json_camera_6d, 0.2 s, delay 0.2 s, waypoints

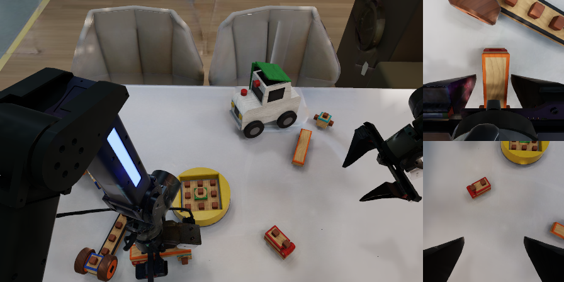R 285 78 623, -50 61 62, -14 -76 64, 77. L -125 248 684, -3 64 77, -13 -76 63, 57. Camera 702, 0 -64 -76
{"right": {"position": [0.285, 0.078, 0.623], "rotation": [-0.858, -0.230, -0.459, -0.137, -0.760, 0.636], "gripper": 0.077}, "left": {"position": [-0.125, 0.248, 0.684], "rotation": [-0.990, 0.083, -0.111, -0.135, -0.762, 0.633], "gripper": 0.057}}

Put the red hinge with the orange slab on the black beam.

{"right": {"position": [0.285, 0.078, 0.623], "rotation": [-0.861, -0.225, -0.456, -0.138, -0.760, 0.635], "gripper": 0.078}, "left": {"position": [-0.123, 0.246, 0.686], "rotation": [-0.991, 0.084, -0.108, -0.134, -0.763, 0.632], "gripper": 0.015}}
